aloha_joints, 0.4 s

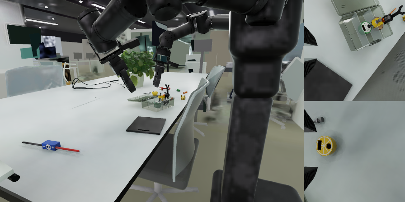R joints -107 -41 122 -81 72 -53 6, 524 -260 74, 21 11 -97, -51 86 -2, 58. L joints -98 46 -114 -72 31 -29 -73, 463 183 142, -25 -43 -87, -72 68 -13, 21. Camera 89 833 297, 38 -89 -28, -92 -39 -1
[-1.715, 0.804, -1.997, -1.261, 0.541, -0.510, -1.274, 0.22, -1.869, -0.723, 2.136, -1.411, 1.254, -0.930, 0.100, 0.61]

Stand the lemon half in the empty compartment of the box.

[-1.715, 0.804, -1.997, -1.261, 0.541, -0.510, -1.274, 0.23, -1.834, -0.734, 2.135, -1.395, 1.248, -0.888, 0.113, 0.61]
